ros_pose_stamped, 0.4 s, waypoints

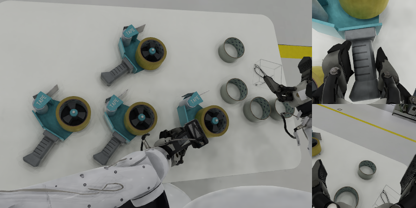R 423 -317 251, 92 39 -5, 39 -90 19, 119. L 250 -71 67, 40 -65 -65, -88 -46 -9, 36. Camera 161 205 848, 24 -25 -94, -6 -97 24
right_pose: {position: {x: 0.4226, y: -0.3172, z: 0.2513}, orientation: {x: -0.694, y: -0.213, z: -0.684, w: 0.070}}
right_gripper: {position: 0.1195}
left_pose: {position: {x: 0.2504, y: -0.0709, z: 0.0666}, orientation: {x: 0.766, y: -0.486, z: 0.379, w: 0.182}}
left_gripper: {position: 0.0357}

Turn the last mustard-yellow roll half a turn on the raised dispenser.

right_pose: {position: {x: 0.4193, y: -0.2744, z: 0.2433}, orientation: {x: -0.695, y: -0.213, z: -0.684, w: 0.069}}
right_gripper: {position: 0.1206}
left_pose: {position: {x: 0.3230, y: -0.0218, z: 0.1452}, orientation: {x: 0.663, y: -0.588, z: 0.463, w: 0.010}}
left_gripper: {position: 0.0000}
